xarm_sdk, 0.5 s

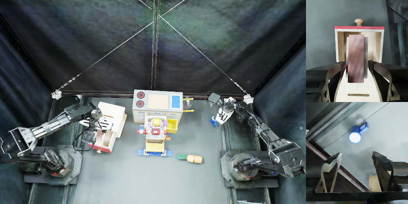R 269 -360 122, 20 14 -97, -81 58 -8, 56. L 148 261 161, -15 1 -99, 20 98 -2, 37. Camera -214 14 1245, 44 -1 -90, 2 -100 2
right.set_servo_cartesian([268.6, -360.4, 122.0, -175.1, 13.5, -124.7])
right.set_gripper_position(728)
left.set_servo_cartesian([148.0, 260.9, 160.6, -178.8, -8.6, 168.0])
left.set_gripper_position(480)

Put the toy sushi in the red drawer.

right.set_servo_cartesian([269.8, -367.6, 87.6, -179.8, 14.8, -133.9])
right.set_gripper_position(737)
left.set_servo_cartesian([146.9, 262.3, 154.4, -179.7, -9.9, 167.9])
left.set_gripper_position(0)
